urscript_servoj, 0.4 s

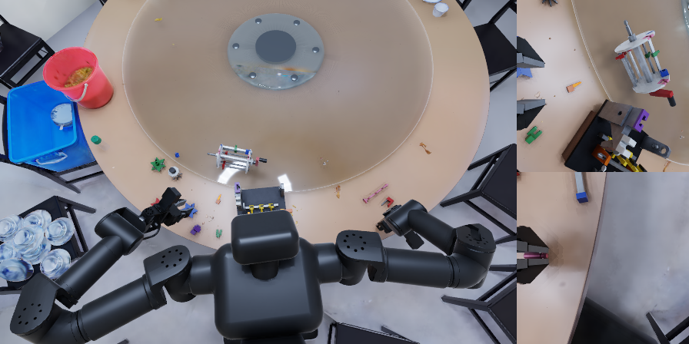R joints -63 -104 110 -113 126 -40 -14, 127 -543 32, -1 0 -100, -51 86 0, 7. L joints -59 117 -83 -149 63 28 -15, 255 289 219, 36 -44 -82, -77 -64 0, 37. Camera 10 4 1258, 33 -1 -94, -9 -100 -2
servoj([-1.0926, -1.8081, 1.9162, -1.9722, 2.1999, -0.6921, -0.2387]) # right
rq_move(239) # right
servoj([-1.0360, 2.0451, -1.4412, -2.5940, 1.0914, 0.4919, -0.2597]) # left
rq_move(167) # left

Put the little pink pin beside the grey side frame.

servoj([-1.1273, -1.9468, 1.7085, -2.2755, 2.1798, -0.9466, -0.2812]) # right
rq_move(255) # right
rq_move(164) # left
